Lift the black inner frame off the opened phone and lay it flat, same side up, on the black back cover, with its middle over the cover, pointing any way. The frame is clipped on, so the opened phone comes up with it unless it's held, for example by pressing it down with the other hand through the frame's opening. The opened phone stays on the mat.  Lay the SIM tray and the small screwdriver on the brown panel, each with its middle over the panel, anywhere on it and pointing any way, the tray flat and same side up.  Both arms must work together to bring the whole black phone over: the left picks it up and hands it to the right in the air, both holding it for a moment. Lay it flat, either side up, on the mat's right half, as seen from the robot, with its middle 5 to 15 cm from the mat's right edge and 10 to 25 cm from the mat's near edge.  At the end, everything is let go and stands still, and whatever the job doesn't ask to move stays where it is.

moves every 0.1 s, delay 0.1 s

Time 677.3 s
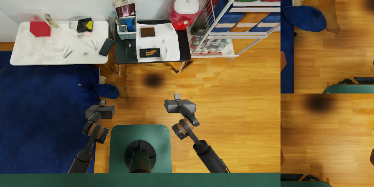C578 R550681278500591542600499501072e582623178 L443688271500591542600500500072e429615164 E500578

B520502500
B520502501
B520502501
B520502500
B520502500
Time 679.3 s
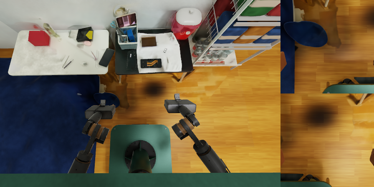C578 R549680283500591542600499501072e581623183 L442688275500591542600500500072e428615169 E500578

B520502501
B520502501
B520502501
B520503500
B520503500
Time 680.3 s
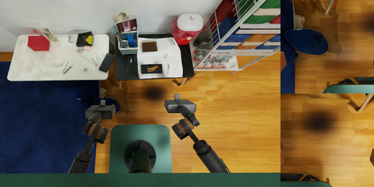C578 R555682276500591542600499500072e587624176 L448689269500591542600500499072e433617163 E500578

B519502501
B519502501
B519502500
B520502500
B520502501
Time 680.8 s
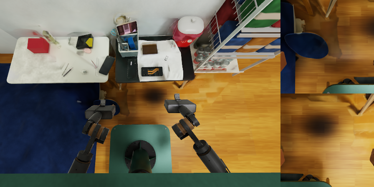C579 R552680276501591542600499500072e583622175 L445687269500591542600500499072e430614163 E500578

B520502501
B520502500
B520502500
B520502501
B520503501
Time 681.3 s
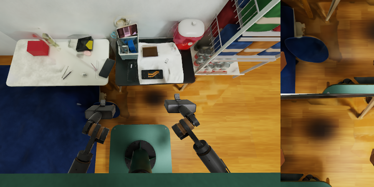C578 R554680279500591542600499501072e587622179 L447688271500591542600500500072e434615164 E500578

B520503501
B520503500
B520502500
B520502501
B520502501
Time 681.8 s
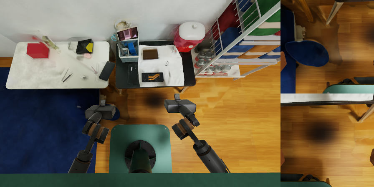C578 R552680278501591542600499500072e583623177 L444688272500591542600500498072e429615165 E500578

B520502500
B520502500
B520502500
B520502501
B519502501
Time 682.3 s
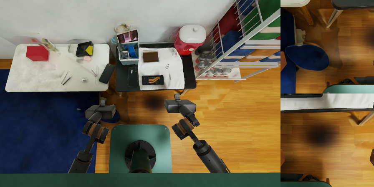C577 R550678286500591542600499500072e581620186 L442685279500591542600500499072e428612173 E500578

B519502501
B519502501
B520502500
B520502500
B520502501
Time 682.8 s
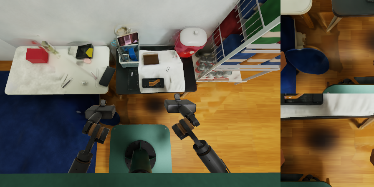C578 R554682281500591542600499501072e586624181 L447690273500591542600500500072e433617166 E500578

B520503501
B520503500
B520503500
B520502501
B520502501
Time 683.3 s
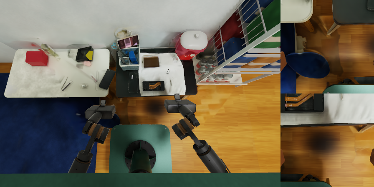C578 R551678276500591542600499501072e584621176 L444686269500591542600500500072e431613162 E500578

B520502500
B520502500
B520502501
B520502501
B520502501
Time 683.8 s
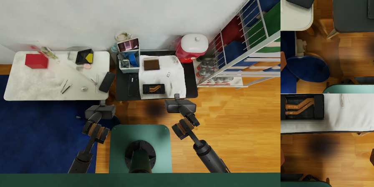C578 R552680281500591542600499501072e585622181 L445687272500591542600500500072e432614166 E500578

B520502500
B520502500
B520502501
B520502501
B519502501
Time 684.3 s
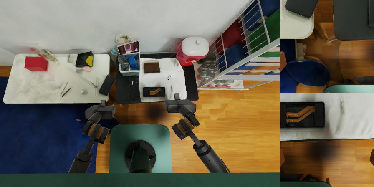C578 R555677280500591542600499501072e588620179 L448685271500591542600500500072e435612165 E500578

B519502500
B519503500
B520503500
B520503501
B520502501
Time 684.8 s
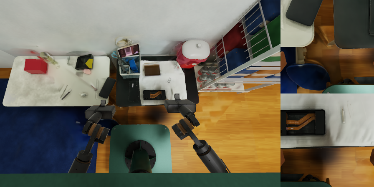C578 R549681278500591542600499502072e583623178 L442688269499591542600500501072e430615163 E500578

B520502501
B520502501
B520502500
B520502500
B520502501
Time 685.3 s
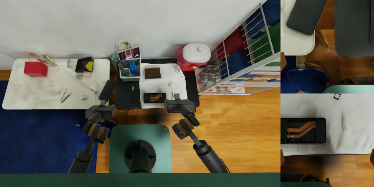C578 R553681278500591542600499501072e585623178 L446688271500591542600500499072e432615165 E500578

B520502501
B520502501
B520502500
B520502500
B520502500
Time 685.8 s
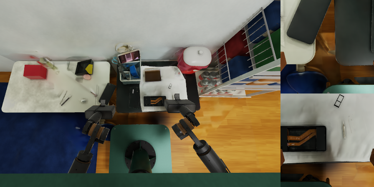C578 R549682280500591542600499501072e581624179 L442689272500591542600500500072e428617166 E500578

B520502501
B520502501
B520503501
B520503501
B520503500
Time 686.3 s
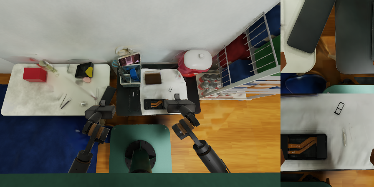C578 R551681279500591542600499501072e584624179 L444689272500591542600500500072e430616165 E500578

B520502500
B520502501
B520502501
B520502500
B519502500
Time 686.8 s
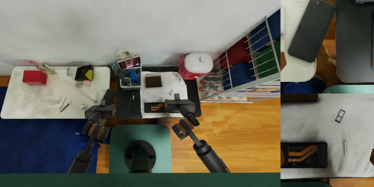C578 R549682280501591542600499500072e580624180 L442689274500591542600500499072e427616168 E500578

B519502501
B519502501
B520502501
B520502500
B520502500
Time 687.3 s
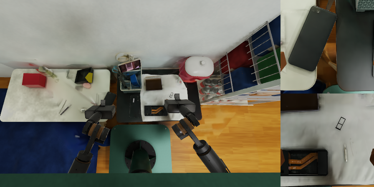C578 R553679277500591542600499501072e586621177 L446686269500591542600500500072e433613162 E500578

B520503501
B520503501
B520503501
B515502500
B510502500
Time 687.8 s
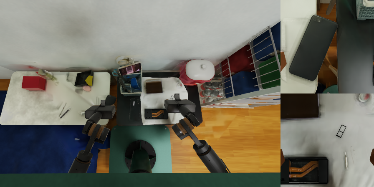C578 R558681277500591542600499501072e590623176 L451688269500591542600500499072e437615162 E500578

B505501500
hold
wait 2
R505514503498505501493
R509527505495510501493
R513541508492516501486
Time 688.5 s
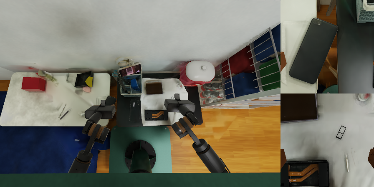C578 R554679278502592540600500495068e584618180 L446682271500591542600500499072e432609164 E500578

R516550511490520502488
R517551511490520503484
R516550511491519503488
R513539509493515502489
R510528507495511501493
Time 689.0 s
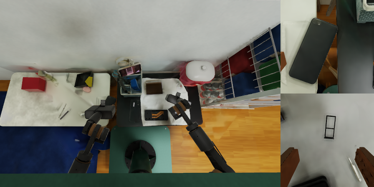C578 R563704283508597522592501461045e580620194 L446682271500591542600500499072e432609164 E500578

R504514504497505500500
R501503502
hold
hold
hold
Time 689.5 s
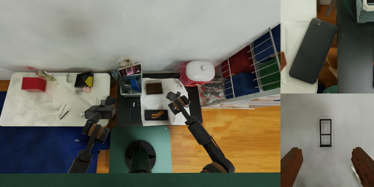C578 R564710285509598518589500455040e579621201 L446682271500591542600500499072e432609164 E500578

R501508502495500503500
R501517505489500506500
R503522508489500505494
R503526508490500505494
R503522505494500503500
R502516504
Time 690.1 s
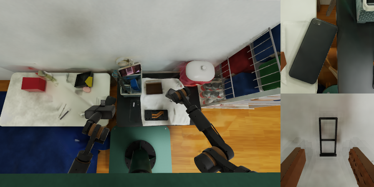C578 R565720286500600501589500455035e581621214 L446682271500591542600500500072e432609164 E500578

R500509500
hold
hold
hold
R500501500
R500502501
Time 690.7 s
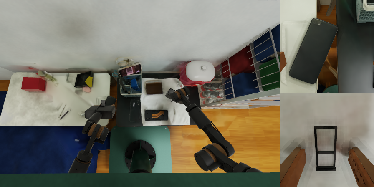C578 R565723287500600500589500455035e581621217 L446682271500591542600500499072e432609164 E500578

hold
hold
R500502500
R500503500
R500503500
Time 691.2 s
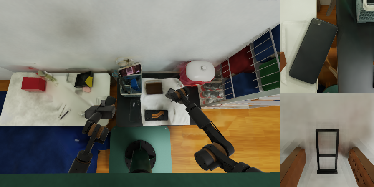C578 R565724287500600500589500455035e581621218 L446682271500591542600500499072e432609164 E500578

hold
R500501500
R500502500
R500500500
R500500500
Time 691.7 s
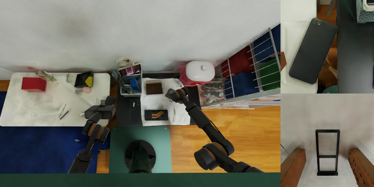C578 R565725287500600500589500455035e581621218 L446682271500591542600500499072e432609164 E500578

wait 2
R500500500500500500495
R500500500500500500495
R500500500500500500492
R500500500500500500492
R500500500500500500492
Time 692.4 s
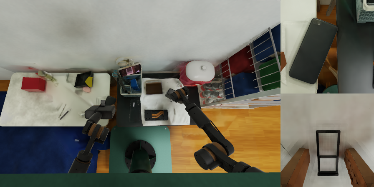C578 R565725287500600500589500455027e581621218 L446682271500591542600500499072e432609164 E500578

R500500500500500500492
R500500500500500500492
R500500500500500500492
R500500500500500500492
R500500500500500500493
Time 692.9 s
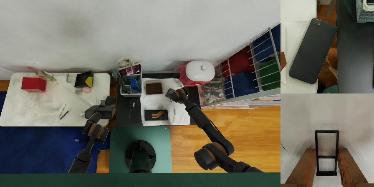C578 R565725287500600500589500455017e581621218 L446682271500591542600500499072e432609164 E500578

R500500500500500500495
R500500500500500500495
R500500500500500500506
hold
hold
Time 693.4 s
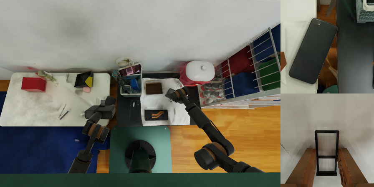C578 R565725287500600500589500455017e581621218 L446682271500591542600500499072e432609164 E500578

hold
R500487500
R500474500
R485474511502491500500
R471478521504482499500
R462488529506476499500
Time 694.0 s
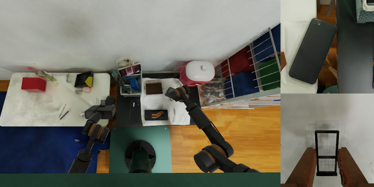C578 R561716290500600502593500463017e580620217 L446682271500591542600500499072e432609164 E500578

R459498531507473499500
R459500531506474499500
R460500530505475499500
R472508522504482499500
R484517513503490499500
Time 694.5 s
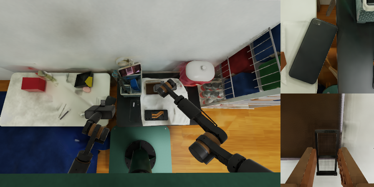C578 R540715305499599513600500508017e573616230 L446682270500591542600500500072e432609164 E500578

R494518505501495500500
R498516502
R500509501500500500514
R500503500500500499513
R500501500500500500507
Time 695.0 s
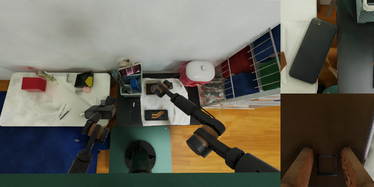C578 R538723307498599514599500515026e570612237 L446682270500591542600500500072e432609164 E500578

hold
hold
hold
hold
R501484498
R501469497
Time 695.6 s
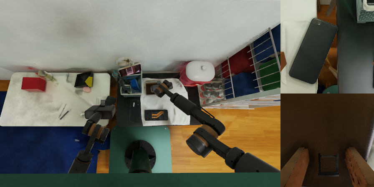C578 R537721307498599514599500515030e570613235 L446682270500591542600500500072e432609164 E500578

R512473479
R525480461501501500500
R533490449502501500500
R534497446
R536500444501501500500e540507442
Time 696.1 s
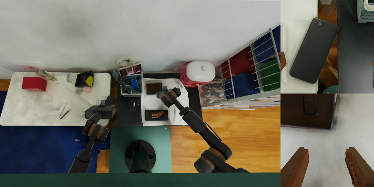C578 R548710291498599516599500515030e580620211 L446682271500591542600500499072e432609164 E500578

R536500445e545502445
R536500447501500500500
R534499448
R527499459501500500500
R520500470e529492474
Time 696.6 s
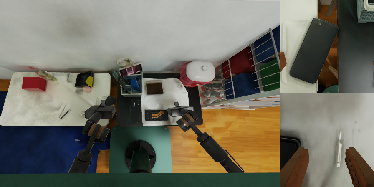C578 R566710264498598518599500514030e598620184 L446682271500591542600500499072e432609164 E500578

R510500485e521496490
R504500495
hold
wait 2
R500511506494500499500
R500522512487500498500
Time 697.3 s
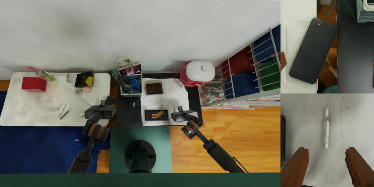C578 R570711259498599517599499514030e604619180 L446682271500591542600500499072e432609164 E500578

R499526516488499498495
R499528515491499499495e499507547
R500522508495500499500e506503532
R503515504
R500508500500500500495
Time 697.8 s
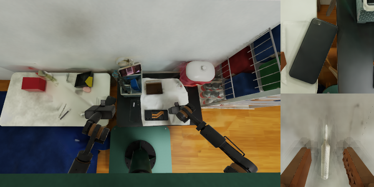C578 R569723264501600501599499515026e602623199 L446682270500591542600500500072e432609164 E500578

R500503499500500500495
R500500501500500500492
R500500500500500500492
R500500500500500500492
R500500500500500500493
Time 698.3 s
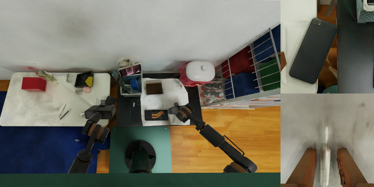C578 R569724264500600501599500515015e602623200 L446682271500591542600500499072e432609164 E500578

R500500500500500500494
R500500500500500500495
R500500500500500500495
R500500500500500500495
R500500500500500500495
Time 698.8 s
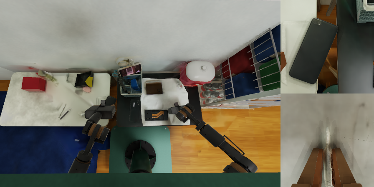C578 R569724264500600501599500515006e602623200 L446682271500591542600500499072e432609164 E500578

R500500500500500500495
R501500500500500500506
hold
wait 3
R499484501 L500501501499502499495
R499468501 L499503503498505498495
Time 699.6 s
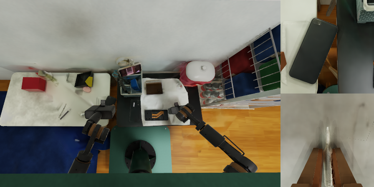C578 R569723264500600501599500515006e601623200 L446682270501591542600500499071e431610165 E500578

R482473518503500501500 L498505506497508497488
R466482535506500501500 L498506507495509495490
R457491544507500501500e478500534 L497506510495511494483
R455497547507500502500e475498539 L497506511494513494487
R456499548507499501500 L496507511494513495482
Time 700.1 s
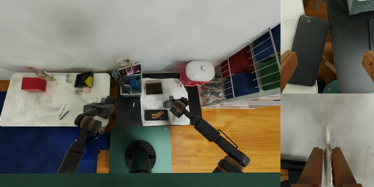C578 R556714278499600508599500514006e595622208 L446686272515594532598490483051e422616173 E500578

R454499547507499501500 L496507512494513494486
R454499547508499501500 L496507512494514494481
R455499546508500501500 L496506513494514494486
R466507535505500501500 L496506511494513494482
R476513525503499500500 L495506511495512495487
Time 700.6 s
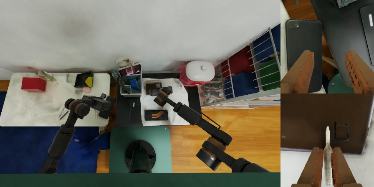C578 R532714302497598522599500515006e578618227 L445690277532594515589476462021e408623190 E500578

R490517512 L496505509495510495489
R497517504 L497504508496509496493
R500511500500501500514 L497503507497507497491
R500503500500500500514 L498502506498505498495
R500501499500500500508 L499500503499503499500
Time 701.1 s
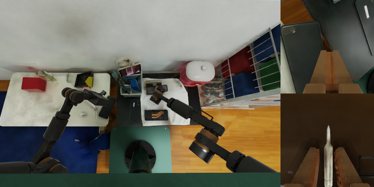C578 R529722307497597523599499515016e570612235 L444693281540592502580466451000e400625203 E500578

hold
hold
hold
L505508507
L509518514
L513527522500501499500
